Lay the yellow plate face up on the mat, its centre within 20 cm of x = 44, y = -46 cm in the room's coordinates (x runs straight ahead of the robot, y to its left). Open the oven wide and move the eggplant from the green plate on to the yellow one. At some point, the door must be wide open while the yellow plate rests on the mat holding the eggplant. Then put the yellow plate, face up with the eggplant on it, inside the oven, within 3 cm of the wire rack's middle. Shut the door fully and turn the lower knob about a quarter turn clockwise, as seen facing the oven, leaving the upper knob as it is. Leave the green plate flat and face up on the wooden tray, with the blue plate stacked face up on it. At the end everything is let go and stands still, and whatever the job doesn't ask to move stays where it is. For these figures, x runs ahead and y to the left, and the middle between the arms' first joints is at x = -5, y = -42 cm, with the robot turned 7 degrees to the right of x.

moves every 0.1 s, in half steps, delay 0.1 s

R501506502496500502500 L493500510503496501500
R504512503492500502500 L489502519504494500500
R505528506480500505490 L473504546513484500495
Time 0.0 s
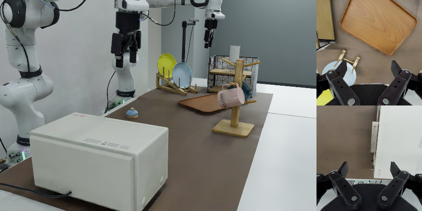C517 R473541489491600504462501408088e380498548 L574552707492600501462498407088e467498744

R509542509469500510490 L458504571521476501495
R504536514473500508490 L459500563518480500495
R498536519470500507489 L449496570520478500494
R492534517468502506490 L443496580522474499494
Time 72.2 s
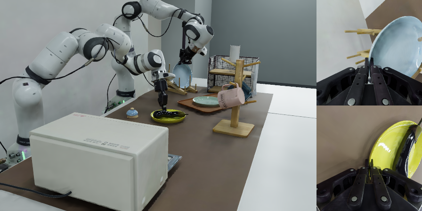C517 R508631644513588455523453415005e420532594 L537584771452568556543573448006e460496751

R489504494 L499502498
R489504494
R489504494
R489504494
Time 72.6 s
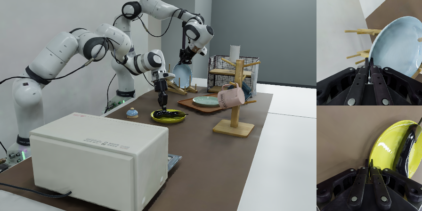C517 R508631644513588455523453415005e420532594 L537584771452568556544573448005e460496751

R489504494
R489504494
R489504494
R489504494
R489504494
R489504494
R489504494
R489504494
R489504494
R489504494
R489504494
R489504494
R489504494
R489498494 L499498498
R489492494 L497494499
R489472490 L496480502
R486450484 L495468503
R485422474 L492448506
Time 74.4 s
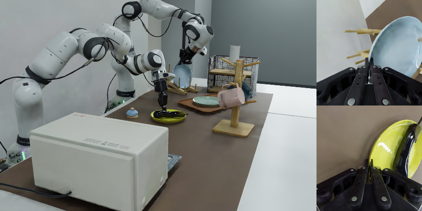C517 R508631644513588455522453415005e419532594 L537584771452568556544573448005e460496751

R484394466 L489430510
R481396465 L486410513
R479410470 L487402515
R476438478501498506496 L492418515
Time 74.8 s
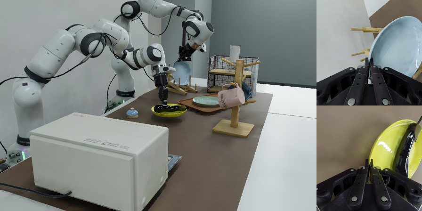C517 R509621641514588454521452415005e417527591 L535577772451568555545573450005e458496752

R476464487502498508496 L494424516501506502496
R477478493500498509496 L497432517501508502496
R480482496502498508496 L499436516502508504496
R483482497502500508496 L498438514502508504496
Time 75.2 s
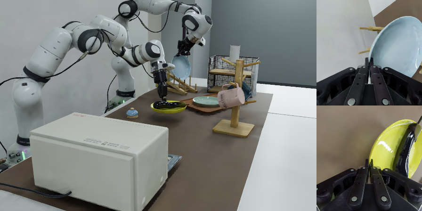C517 R508617639515588454521452415005e415524589 L533569773451569554547572449005e454496754

R484480499502500508496 L500442513502506504496
R487478500502500508496 L501452511502506504496
R487478500502500508496 L501456511502508504496
R487478500502500508496 L499456512502508504496
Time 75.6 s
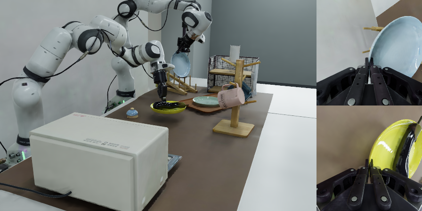C517 R508617638515587454521452415005e415524589 L533565774451569553547572449005e453496754

R487478500502500508496 L499454512503508505496
R487478500502500508496 L499452512502508504496
R488478499 L499454512502508504496
R494482501 L500460509502508504496
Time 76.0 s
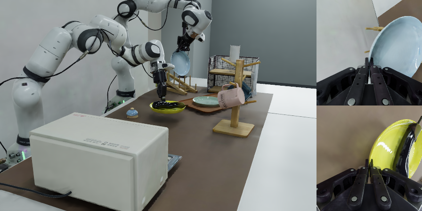C517 R507617638513588454522452415005e415524589 L533562774451569553546572449005e453496754

R498488501 L500466509502506504496
R501496502 L502470508504506503496
L502472508504506503496
L502472508504506503496
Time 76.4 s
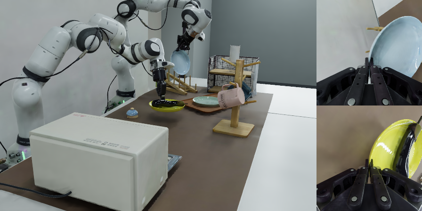C517 R506615638512588454523453415004e414523589 L532561774451569553547572449005e452496755

L502472508504506503496
L502472508504506503496
L500476504502506504496
L501484502
L500492500
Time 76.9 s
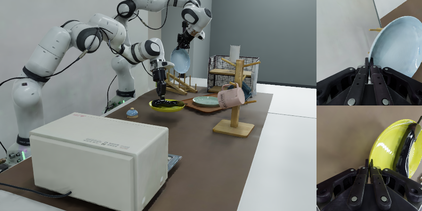C517 R506615638512588454523453415004e414523589 L533559775452568555545573449005e452496755

hold
hold
hold
R501504502
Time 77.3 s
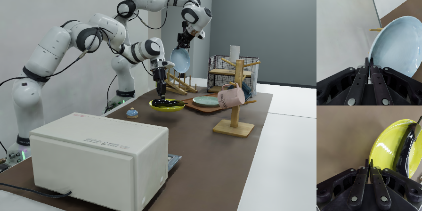C517 R506614638512588454523453415004e414523589 L533558775452568555544573449005e452496754

R501504502
R501504502
R501504502
R501504502
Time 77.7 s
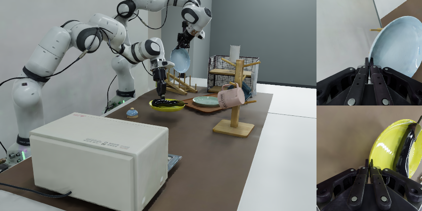C517 R506614638512588454523453415004e414523589 L533558775452568556544574448005e452496754

R501504502
hold
hold
hold
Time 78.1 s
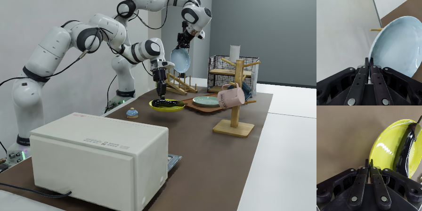C517 R506615638511588454523453415004e415523589 L533558775452568555544574448005e452496754

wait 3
R499498487499502498496 L507498490
R499496474499506498496 L510496480
R499492445499512498496 L523492459
R496488420501518497496 L532490441497500499496
R489488421501518497496 L533492438
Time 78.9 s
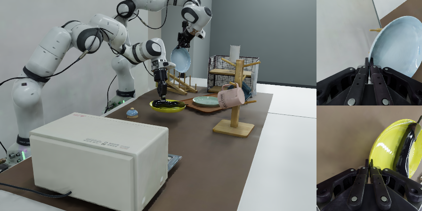C517 R507615635510588454521453414004e415523588 L534557773453568556544573448005e453496754

R484484408501520497496 L536504430493498499496
R477480405498520496496 L539514427488498499496
R476480396497522495496 L539520422485498496496
R476482412497518495496 L534518436488496497496
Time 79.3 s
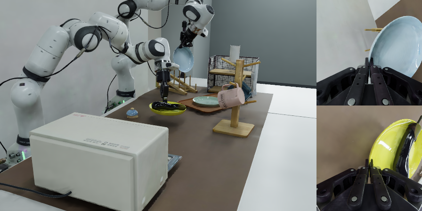C517 R508614624504589454514454412004e415521583 L538555766456570556543571445005e455496752

R475484410499520494496 L535528437483498492496
R476484407499520494496 L536538437478500490496
R477484398499522494496 L537546434474502488496
R479486413498518492496 L529538444478500490496
